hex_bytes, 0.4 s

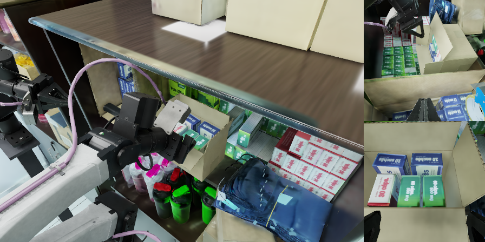R -10 426 441, 53 54 65, 76 3 -64, 79. L -320 378 533, 96 23 -17, -22 97 4, 0. Camera 611, -1 65 76, 100 1 0

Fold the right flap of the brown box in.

82E8D981C7EA7EE817000800800800800800800FF3
